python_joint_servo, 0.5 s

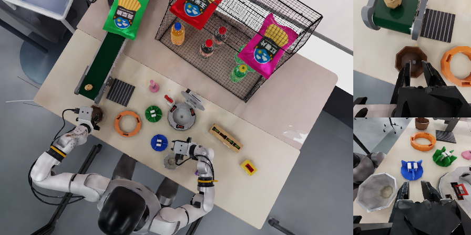R joints -37 -39 30 7 10 6 80, 249 -34 56, -19 75 -64, 96 27 3, 23. L joints 46 78 33 -25 -106 34 30, 199 334 62, 54 18 -82, 31 -95 -1, 24. Camera 263 -42 1268, 8 4 -100, 47 -88 0
right.servo_j([-0.645, -0.678, 0.525, 0.121, 0.171, 0.103, 1.394])
right.gripper.move(0.023)
left.servo_j([0.802, 1.365, 0.578, -0.431, -1.842, 0.601, 0.517])
left.gripper.move(0.024)

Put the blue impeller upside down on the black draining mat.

right.servo_j([-0.735, -0.669, 0.661, 0.105, 0.142, 0.177, 1.366])
right.gripper.move(0.024)
left.servo_j([0.745, 1.313, 0.576, -0.433, -1.817, 0.664, 0.534])
